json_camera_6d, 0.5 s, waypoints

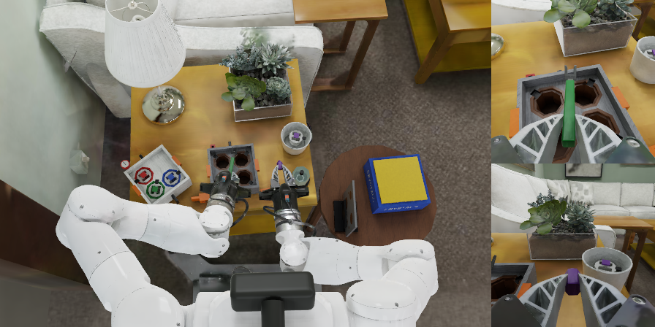R 106 20 1390, -8 -83 56, 100 -8 2, 17. L -48 36 1382, 11 -49 87, 99 12 -6, 11. Camera 1423, -1 -35 -94
{"right": {"position": [0.106, 0.020, 1.390], "rotation": [-0.030, -0.559, -0.829, 0.997, -0.081, 0.018], "gripper": 0.017}, "left": {"position": [-0.048, 0.036, 1.382], "rotation": [0.072, -0.864, -0.498, 0.992, 0.116, -0.058], "gripper": 0.011}}

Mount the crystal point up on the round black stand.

{"right": {"position": [0.106, 0.020, 1.390], "rotation": [-0.030, -0.559, -0.829, 0.997, -0.081, 0.018], "gripper": 0.012}, "left": {"position": [-0.047, 0.043, 1.400], "rotation": [0.074, -0.865, -0.497, 0.991, 0.119, -0.059], "gripper": 0.000}}
